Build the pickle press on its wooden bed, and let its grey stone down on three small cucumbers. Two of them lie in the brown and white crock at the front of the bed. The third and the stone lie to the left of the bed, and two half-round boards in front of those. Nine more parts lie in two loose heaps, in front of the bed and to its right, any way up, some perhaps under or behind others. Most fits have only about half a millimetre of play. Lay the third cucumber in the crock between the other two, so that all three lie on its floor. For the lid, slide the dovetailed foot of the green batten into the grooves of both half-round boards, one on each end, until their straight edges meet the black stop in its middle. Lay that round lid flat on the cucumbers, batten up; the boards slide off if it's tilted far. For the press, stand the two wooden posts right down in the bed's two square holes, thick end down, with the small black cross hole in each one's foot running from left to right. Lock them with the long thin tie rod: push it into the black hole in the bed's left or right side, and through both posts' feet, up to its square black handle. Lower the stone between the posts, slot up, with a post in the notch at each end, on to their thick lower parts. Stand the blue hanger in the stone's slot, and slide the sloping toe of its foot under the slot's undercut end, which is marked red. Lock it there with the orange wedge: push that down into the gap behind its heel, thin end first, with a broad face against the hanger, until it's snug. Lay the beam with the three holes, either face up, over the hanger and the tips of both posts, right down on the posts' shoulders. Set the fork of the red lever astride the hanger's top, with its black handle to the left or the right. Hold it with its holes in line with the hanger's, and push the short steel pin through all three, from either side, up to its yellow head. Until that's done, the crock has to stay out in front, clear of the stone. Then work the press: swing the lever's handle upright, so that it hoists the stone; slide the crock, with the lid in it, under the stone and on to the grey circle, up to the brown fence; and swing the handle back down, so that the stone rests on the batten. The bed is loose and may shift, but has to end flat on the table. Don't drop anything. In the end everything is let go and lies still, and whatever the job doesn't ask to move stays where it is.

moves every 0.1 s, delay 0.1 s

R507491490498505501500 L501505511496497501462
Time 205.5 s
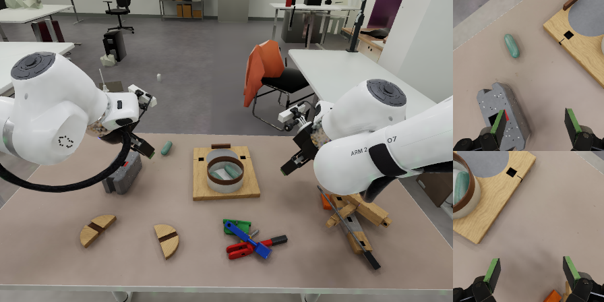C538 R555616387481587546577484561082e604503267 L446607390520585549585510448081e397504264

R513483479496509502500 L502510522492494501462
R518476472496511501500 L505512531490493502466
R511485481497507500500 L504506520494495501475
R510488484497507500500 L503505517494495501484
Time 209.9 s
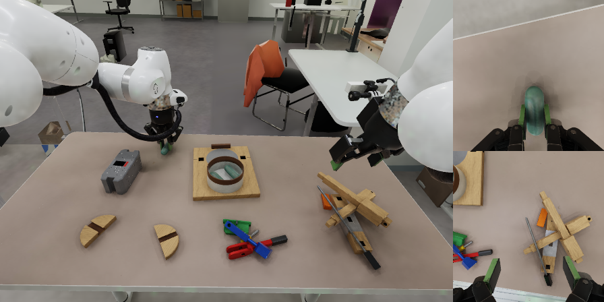C538 R575589355494594534599500517082e612522217 L452638433500600500599500486026e417530326

L500500500500500500475
L500500500500500500475
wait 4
L500492500
L500483500
L500474499
L500472499
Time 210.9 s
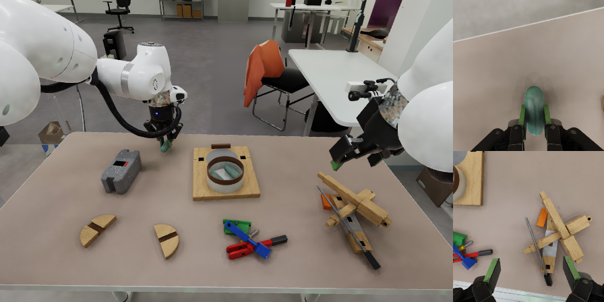C538 R575589355494594534599500517082e612522217 L452633433500600500599500486026e417529326

L500484499
L501496499
L501503499
hold
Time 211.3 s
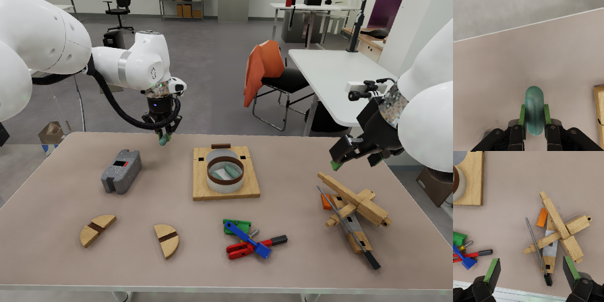C538 R575589355494594534599500517082e612522217 L452628433500600500599500486025e416527324

hold
hold
L513488489500495500490
L527477478500489500490
L532474473500489501490
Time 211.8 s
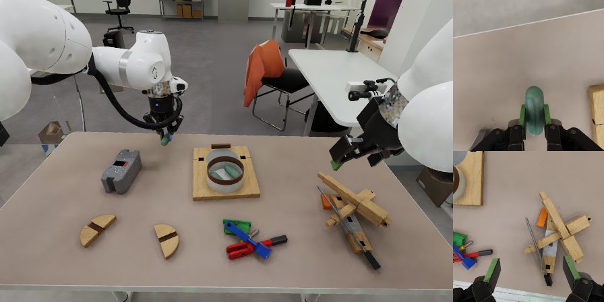C538 R575589355494594534599500517082e612522217 L456625431501600500600499491025e417526322

L525480478500490501490
L515490486500492500490
L519492483500491500490
L524493478500489500490
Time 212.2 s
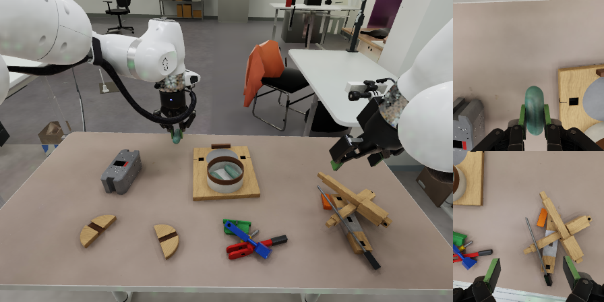C538 R575589355494594534599500517082e612522217 L468617421501600500600499508025e419521315

L520496482500493501490
L518498484500493501490
L520499483500489500490
L520498483500492500490
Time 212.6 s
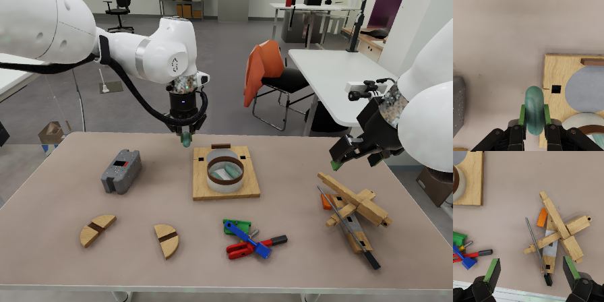C538 R575589355494594534599500517082e612522217 L476615414500600500598500519025e421519312

L521499483500493500490
L520501483500490501490
L520501483500492501490
L521500483501492501490
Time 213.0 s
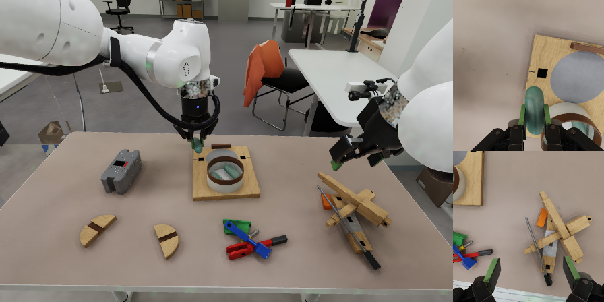C538 R575589355494594534599500517082e612522217 L487615405500600500595501533025e423518309

L520500483501490500490
L519502484500493500490
L520500484500493500490
L516499487500491500490
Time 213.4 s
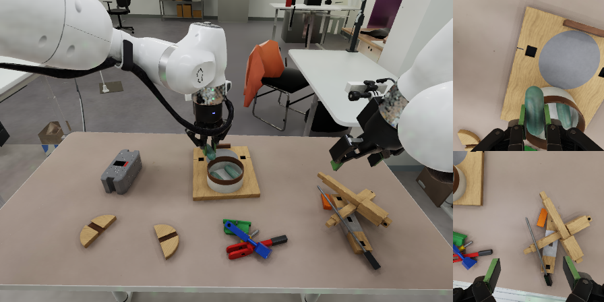C538 R575589355494594534599500517082e612522217 L494615399500600500590500545025e425517306

L519499484500492500490
L511500490500496501490
L506500494500497501490
L507500494500495500490
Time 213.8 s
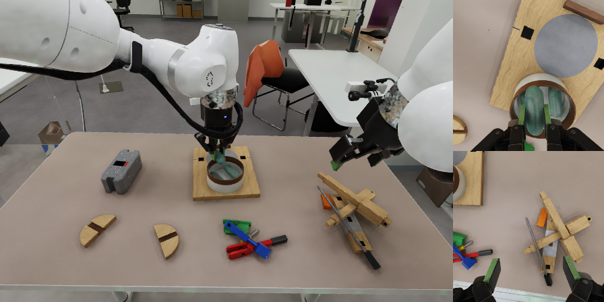C538 R575589355494594534599500517082e612522217 L500615394500600500585500552025e426517305

L511499492500496500490
L509499493501497500490
L505499496
L505500496500498501490
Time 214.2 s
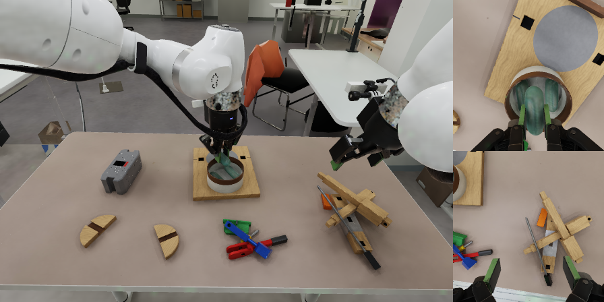C538 R575589355494594534599500517082e612522217 L504615391500600500583500556025e427517304

L505500495500497501490
L505500496
L505500497500498500490
L503500499
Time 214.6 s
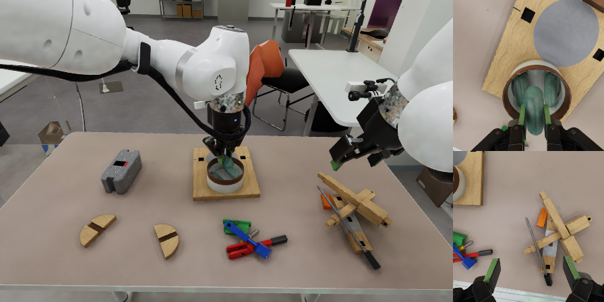C538 R575589355494594534599500517082e612522217 L506615389499600500581500559025e428517304

hold
hold
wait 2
L501501501499501499490
L501504501
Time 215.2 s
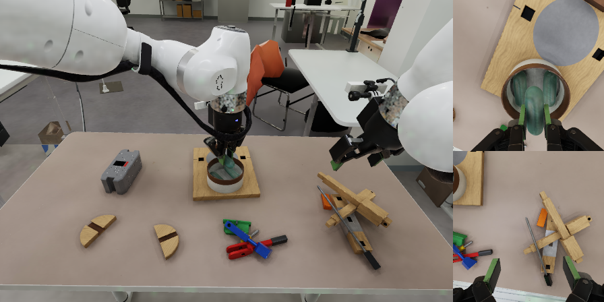C538 R575589355494594534599500517082e612522217 L506615389500600500581500559025e428517304

L500506501
L500506500
L500506499
L500507500
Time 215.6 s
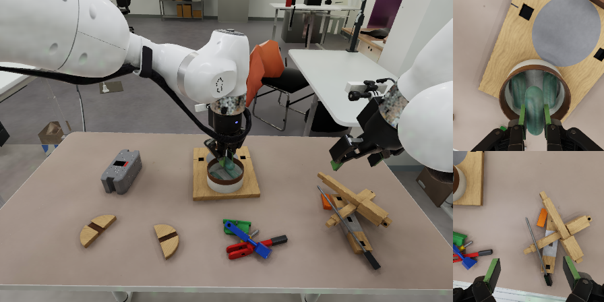C538 R575589355494594534599500517082e612522217 L506617389500600499581500559025e428518305

L500507500
L500507501
L500506500
L500506500
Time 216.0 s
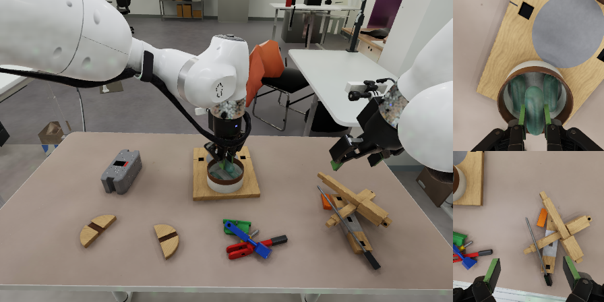C538 R575589355494594534599500517082e612522217 L506620389500600499581500559025e429518305

L500507500
L500507500
L499506500
L499506500
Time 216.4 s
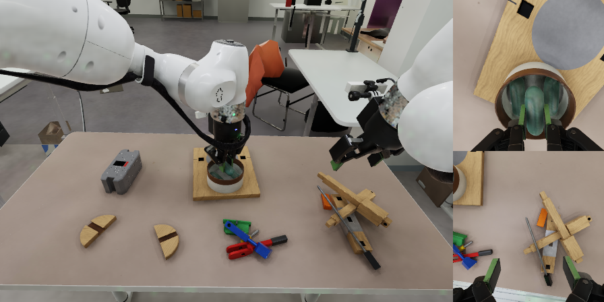C538 R575589355494594534599500517082e612522217 L506622389500600499581500558025e429519306

L499507501
L500507501
L500507501
L500506500
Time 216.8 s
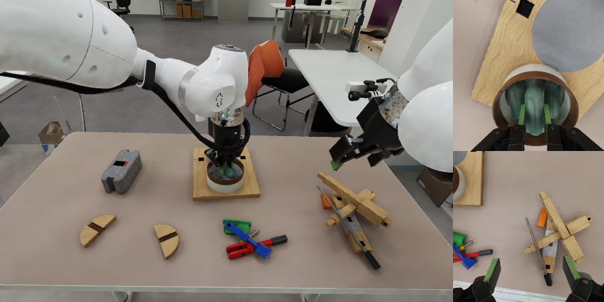C538 R575589355494594534599500517082e612522217 L506625389500600499581500559025e430519306

L499506500
L500507500
L500507501
L500506501
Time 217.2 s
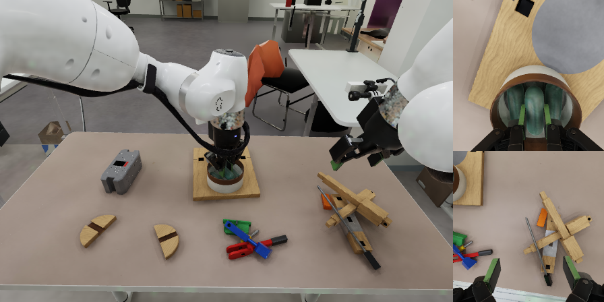C538 R575589355494594534599500517082e612522217 L506627389500600499581500559025e430520307

L499503500
L499503500
L499503501
L500500500
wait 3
L500500500500500500514
L500500500500500500506
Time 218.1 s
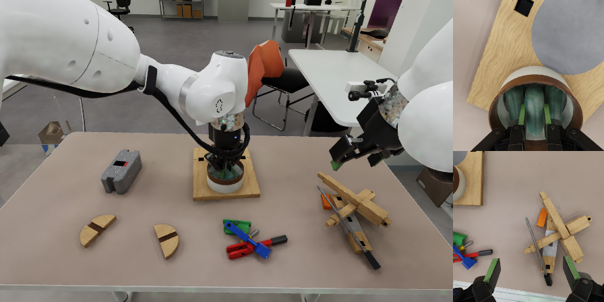C538 R575589355494594534599500517082e612522217 L506628389500600499581500558025e430520307

L500500500500500500506
hold
hold
hold
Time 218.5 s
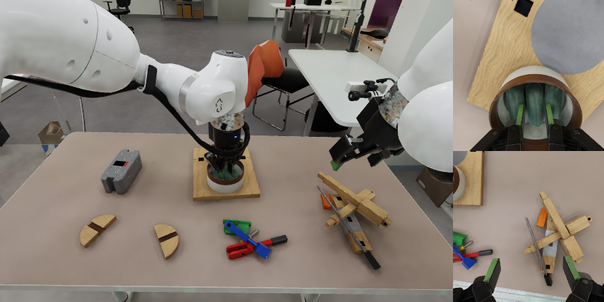C538 R575589355494594534599500517082e612522217 L507627389501600499581500558031e430519307

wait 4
L500490500
L500480500
L499467500
L499462499
L500477499
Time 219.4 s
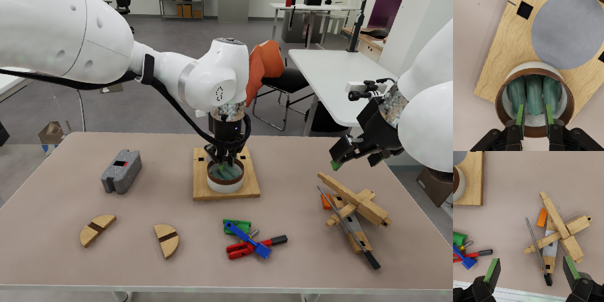C538 R575589355494594534599500517082e612522217 L506617389500600499581500558031e429518305

L500493499
L500502500
hold
L500496500
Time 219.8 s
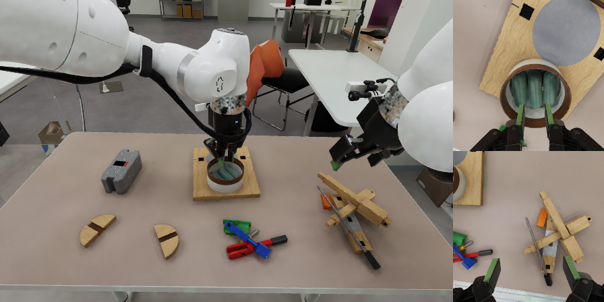C538 R575589355494594534599500517082e612522217 L506616389500600499581500558031e428517304

L500497499
L500498499
hold
hold
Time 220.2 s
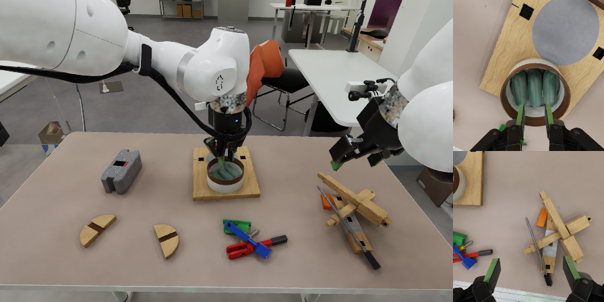C538 R575589355494594534599500517082e611520219 L506615389500600499581500558031e427517303

R503508506493497497460 L491496500505506499500
R507516512486493494460 L482492500510512498500
R508518520482491494460 L475489498513514497500
R508515520484491495470 L476491498512514497500
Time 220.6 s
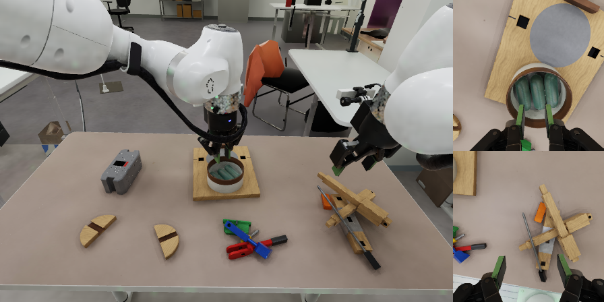C538 R577595358497598518597498526059e609513230 L501612389504599510589492545031e422513298

R507515514484491494480 L479493500512514497500
R508516514484491493489 L478493500512514497500
R508517518484492494500 L477492498512514497500
R509517518484492494500 L478491498512514497500
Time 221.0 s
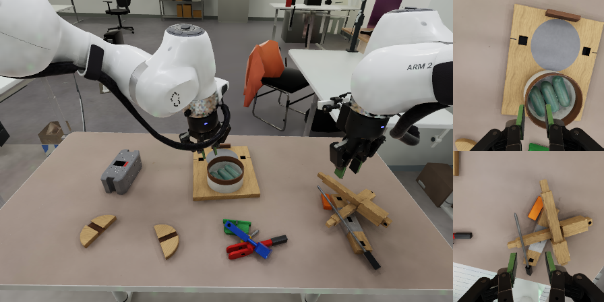C538 R580601363504600497593497538038e606505252 L493609390511597524595483526031e414507289

R508516516484491494500 L479492499512514497500
R507516517484491494500 L478492499512514497500
R508516517484491494500 L478492499512514497500
R509517517484492493500 L479491498512514497500
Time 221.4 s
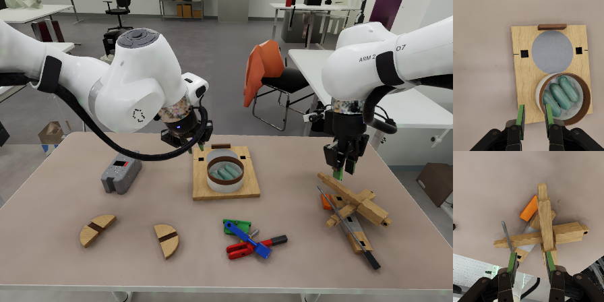C538 R584610370515595472586501552038e601504279 L483604390523590538597476498031e404504278

R508517517485492493500 L479491498512514497500
R508516517484491494500 L480491497512514497500
R504508511491495496500 L479492497511514497500
R501501506498499498500 L480491497511515497500
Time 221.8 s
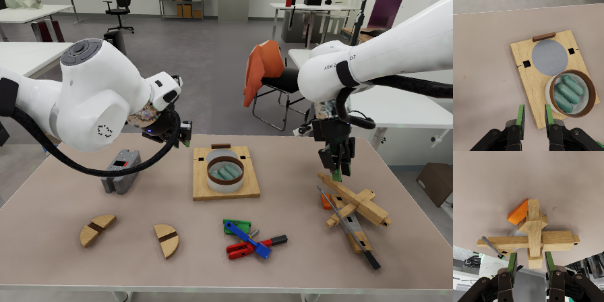C538 R587617375525587457580506559038e598508297 L475600390533582547594475477031e396504272

R500496499 L480490498511515497500
R500499498 L480491498512514496500
R501503500 L480491498512514496500
R501502501 L480491498512515497500
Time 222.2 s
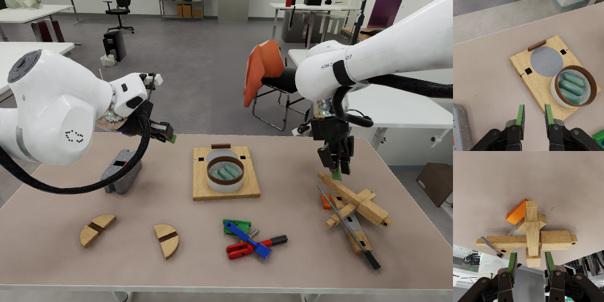C538 R587616375526586457580506560038e598508299 L465596390549570552584478450031e378507271

L480490497511515497500
L479490498511515497500
L480491498511515496500
L480490498511514496500
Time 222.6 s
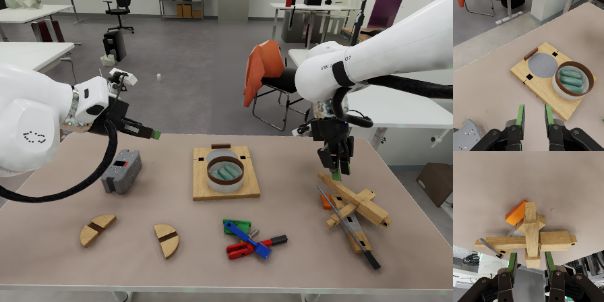C538 R587616375526586457580506560038e598509299 L457592389561561551572484432031e358516273

L482491498511513497500
L484492498509511498500
L489494499507509498500
L495496500504505499500
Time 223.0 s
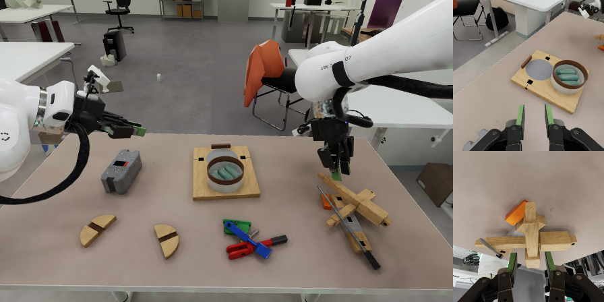C538 R587616375526586457580505560038e598509299 L449588388573550546557492418031e340530271

L495497501503504500500
L495497500504505500500
L492495500504505499500
L493496499504505498500
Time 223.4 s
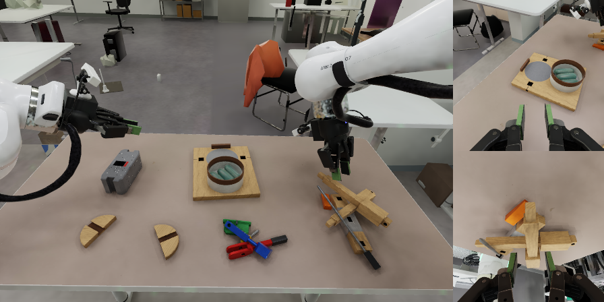C538 R587616375526586457580505560038e598509299 L447587389576548544552496415031e335535270

L494496500504504499500
L494496501504504499500
L495497500503503499500
L498499500
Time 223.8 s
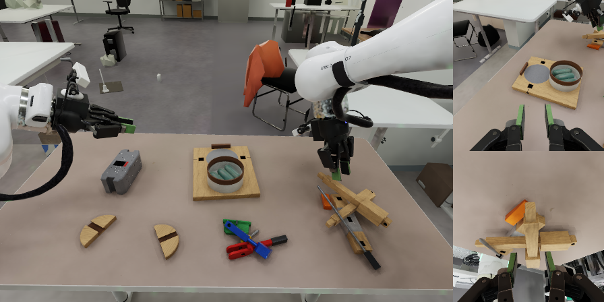C538 R587616375526586457580505560038e598509299 L445586388580544542547499412031e330542269

hold
hold
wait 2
R501510498
R502519496
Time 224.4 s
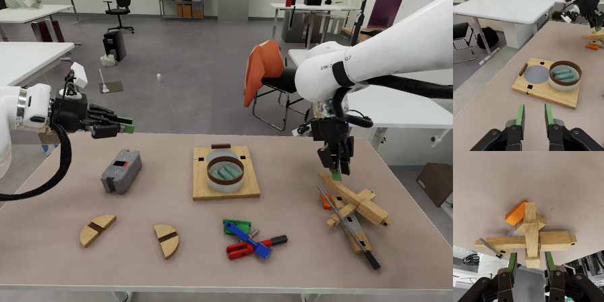C538 R587617375526586457580505560038e598509299 L445586388580543542546500411031e329543269

R503526496
R503524497
R502517497
R502513498
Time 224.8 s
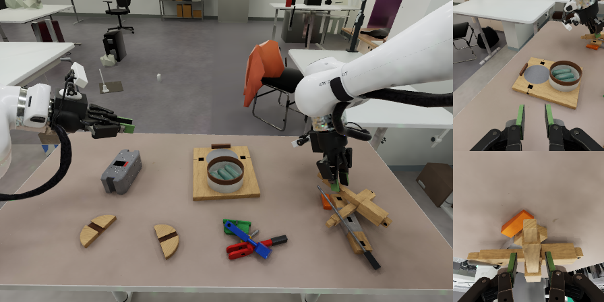C538 R588627373526586457580506560038e598509301 L445586388580543542547500411031e330543269

R501506499
R501502501
R500500501500500501462
R500500501500500501462
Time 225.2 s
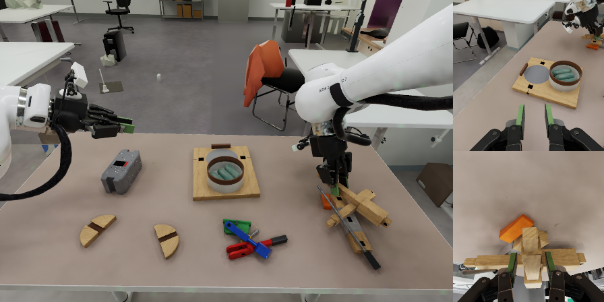C538 R589628373526586457580505560034e598510301 L445586388580543542547500411031e330543269

R500500500500500501466
R499500500500500500476
R499500500500500500480
R499500500500500500480
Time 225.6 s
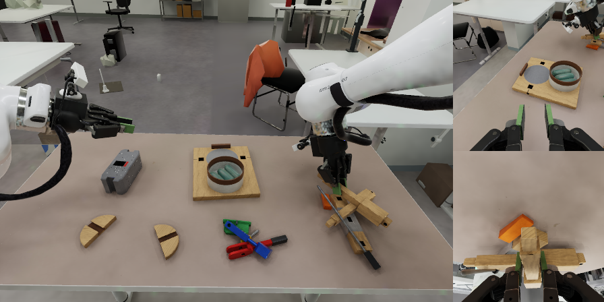C538 R589628373526586457580506560021e598509301 L445586388580543542547500411031e330543269

R499500500500500500480
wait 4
R500491500
R500483500
R501474499
R501472499
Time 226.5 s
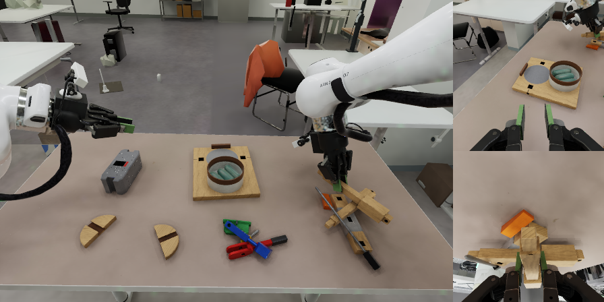C538 R588624373526587457580506560021e598509300 L445586388580543542547500411031e330543269

R501472499
R501472499
R501483499
R500495499
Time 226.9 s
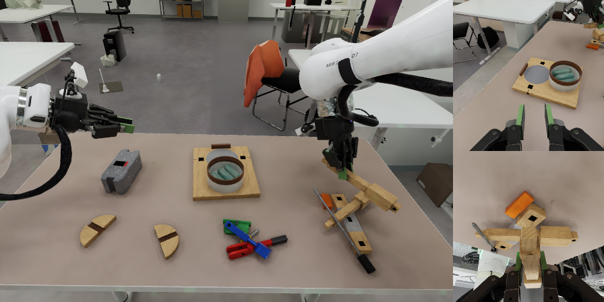C538 R589612373526587457580506560021e599507296 L445586388580543542547500411031e330543269

R500502499
hold
hold
hold
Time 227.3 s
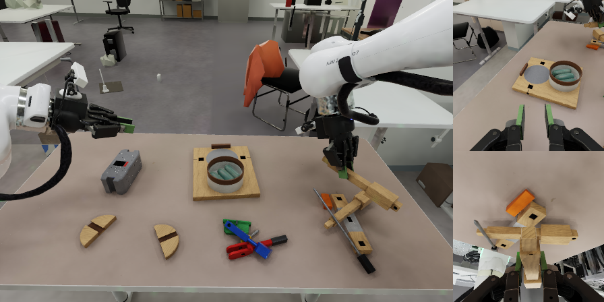C538 R589613373526586457580506560021e598507295 L445586388580543542547500411031e330543269

hold
R487487513504501502490
R473475527508503503490
R463467534510503504490
R466471531508503503490
R467475532508504503490
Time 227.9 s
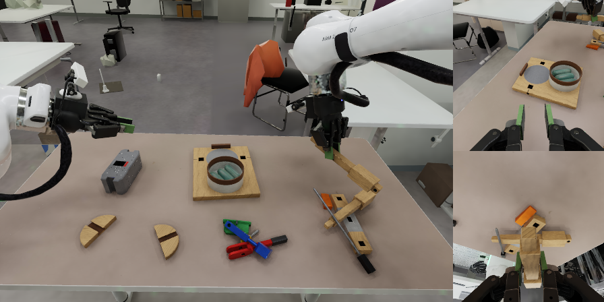C538 R578602384521592467582502558021e598507296 L445586388580543542547500411031e330543269

R467473533509504504490
R466471532509503504490
R467472532509503503490
R471478528508503502490
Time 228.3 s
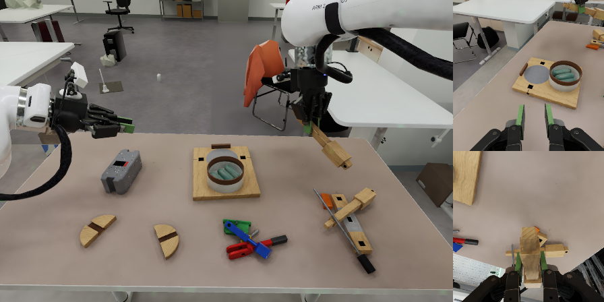C538 R564590398514597480585499553021e595509300 L445586388580543542547500411031e330543269

R474483523507502502490
R478485520506502502490
R487491513504502502490
R482495511505502502490
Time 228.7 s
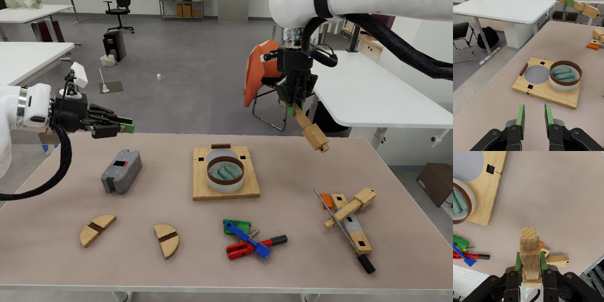C538 R553582408510599490587496550021e593511303 L445586388580543542547500411031e330543269

R474496512508503503490
R465494515511503504490
R468495514510504503490
R470496515511504503490
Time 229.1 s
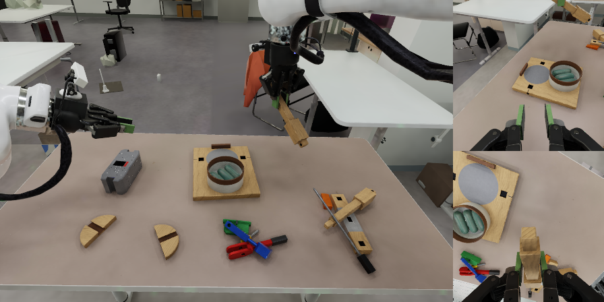C538 R542580412505600501589495546021e591511304 L445586388580543542547500411031e330543269

R468497514511503503490
R481500508506502502490
R482500508506502502490
R475497513510503504490
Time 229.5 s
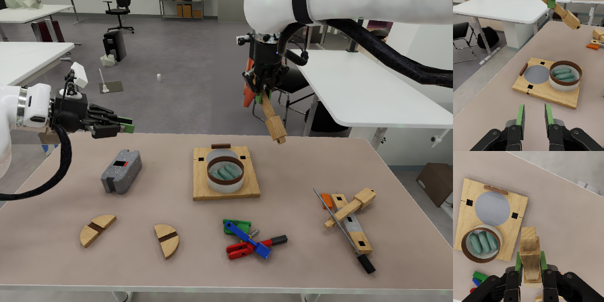C538 R532578417502599513591493541021e589512303 L445586388580543542547500411031e330543269

R465497514512504504490
R467502509511504504490
R468503511513504504490
R474504507511503503490
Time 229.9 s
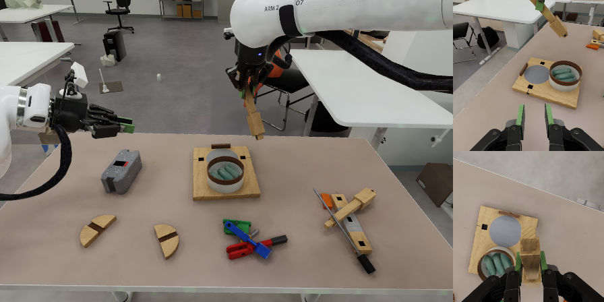C538 R517577423496595532594492534021e587512302 L445586388580543542547500411031e330543269

R473505505511504503490
R471503508512505505490
R474505507511503504490
R474508505511503503490
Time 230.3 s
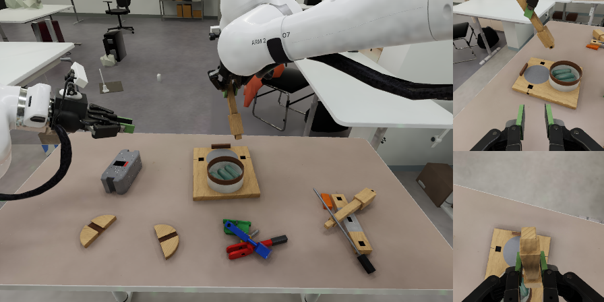C538 R506579424494589545596492528021e585512302 L445586388580543542547500411031e330543269

R472506507514505505490
R476507503510503504490
R483515496511503503490
R486515494514505505490
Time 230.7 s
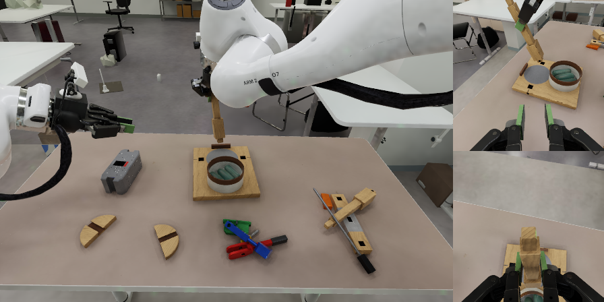C538 R496582426492579560598494521021e581513302 L445586388580543542547500411031e330543269

R479524484516505506490
R486522486513504504490
R492511494512504503490
R494507497506502502490
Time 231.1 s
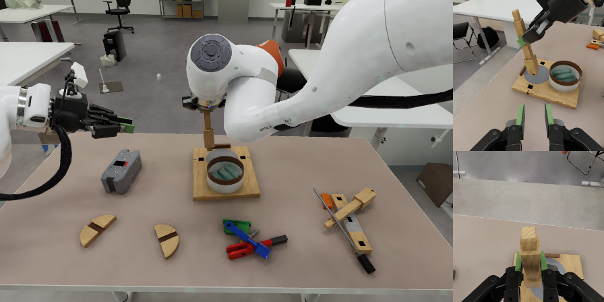C538 R490590421492567574599496514021e579513300 L445586388580543542547500411031e330543269

R494508496505501502490
R495506498505502502490
R493509495506501502490
R495508496504501501490
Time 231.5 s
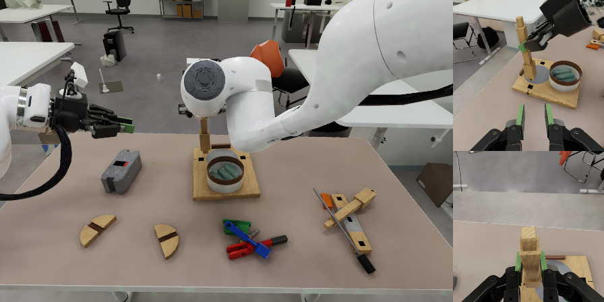C538 R487593419492560580599498511021e577514300 L445586388580543542547500411031e330543269

R497504498504501502490
R497505497503501501490
R496506496504501501490
R496506497504501501490
